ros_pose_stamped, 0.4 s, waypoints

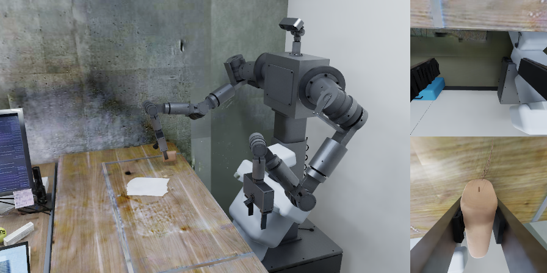R 579 -282 64, -23 -9 -97, -9 -99 11, 23. L 412 531 96, -2 0 -100, 1 -100 0, 96. Camera 1023 1617 893, -32 -88 -34, -94 34 0
right_pose: {position: {x: 0.5788, y: -0.2823, z: 0.0642}, orientation: {x: 0.991, y: -0.050, z: -0.115, w: 0.050}}
right_gripper: {position: 0.0226}
left_pose: {position: {x: 0.4115, y: 0.5306, z: 0.0959}, orientation: {x: -1.000, y: -0.007, z: 0.010, w: 0.002}}
left_gripper: {position: 0.0960}

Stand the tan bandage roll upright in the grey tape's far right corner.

right_pose: {position: {x: 0.6555, y: -0.2977, z: 0.1005}, orientation: {x: 0.981, y: -0.120, z: 0.072, w: 0.135}}
right_gripper: {position: 0.0120}
